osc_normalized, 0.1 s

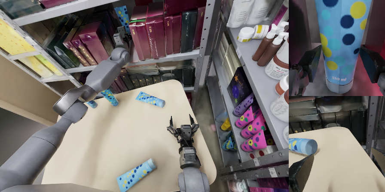R 424 -209 88, 95 14 -26, 15 -99 1, 88. L 960 135 277, 99 10 -5, 10 -99 0, 57. Camera 148 -206 728, 51 27 -82, 14 -96 -23

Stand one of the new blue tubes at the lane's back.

[0.000, 0.000, 0.000, 0.000, 0.000, 0.000, -1.00, -0.002, 0.002, -0.015, 0.000, 0.009, 0.000, -0.86]
